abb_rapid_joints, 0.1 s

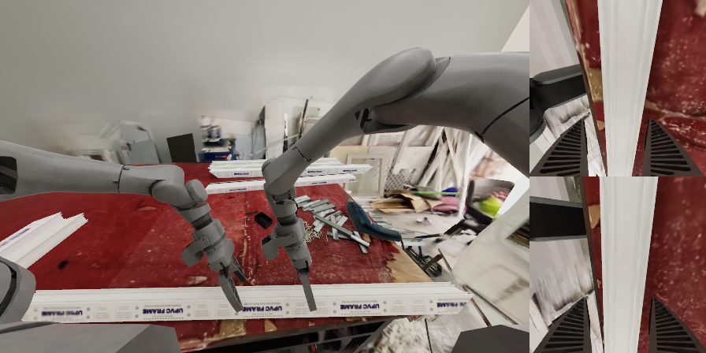R joints 44 -2 -135 -105 85 -56 41, 125 -102 48, -38 -27 -88, 91 5 -41, 90. L joints -35 67 129 -129 120 -42 43, 120 105 60, -35 -44 -83, 91 4 -41, 91. Base. Camera -103 26 595, 87 1 -49, 1 -100 0
T_ROB_R: MoveAbsJ [44.1,-1.7,-134.5,-105.2,85.3,-55.7,41.4], vmax, fine, tool0;
T_ROB_R: g_MoveTo 89.9;
T_ROB_L: MoveAbsJ [-34.9,67.2,129.3,-129.4,119.8,-42.2,43.3], vmax, fine, tool0;
T_ROB_L: g_MoveTo 91.1;
Set_base [0.0,0.0,0.0];

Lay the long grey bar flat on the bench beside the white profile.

T_ROB_R: MoveAbsJ [47.9,-1.4,-133.5,-104.0,83.7,-55.7,47.3], vmax, fine, tool0;
T_ROB_R: g_MoveTo 92.1;
T_ROB_L: MoveAbsJ [-39.5,69.3,129.3,-129.3,121.5,-44.1,49.5], vmax, fine, tool0;
T_ROB_L: g_MoveTo 92.4;
Set_base [-0.1,-0.3,0.0];
